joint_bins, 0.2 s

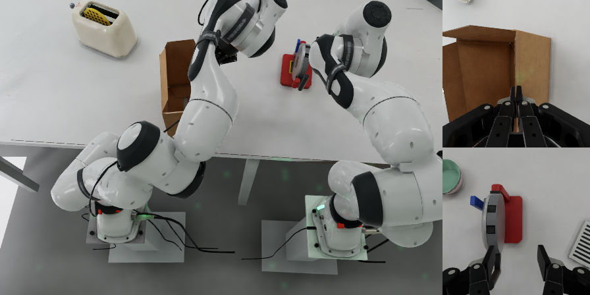R joints -17 -36 27 -147 21 139 4, 465 -305 229, 43 5 -90, -9 -99 -9, 56. L joints 57 -50 -84 -98 -18 83 -24, 393 96 227, 3 53 -84, 12 -84 -53, 4. Camera -313 19 1129, 41 2 -91, 6 -100 1

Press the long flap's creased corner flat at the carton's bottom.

128 129 127 128 129 128 128 161 136 125 121 138 127 123 126 1
